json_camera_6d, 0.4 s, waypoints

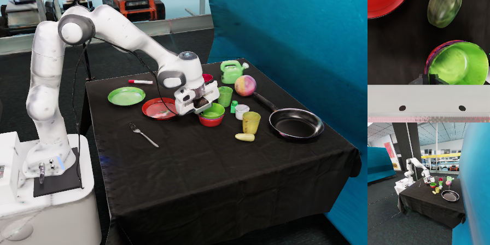R 72 -48 1442, 20 75 63, 86 -44 26, 2. Camera 850, -1 -82 -57
{"arm": {"position": [0.072, -0.048, 1.442], "rotation": [-0.473, -0.488, 0.734, 0.859, -0.440, 0.260], "gripper": 0.002}}

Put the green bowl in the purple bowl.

{"arm": {"position": [0.070, -0.047, 1.444], "rotation": [-0.479, -0.500, 0.722, 0.855, -0.454, 0.253], "gripper": 0.000}}
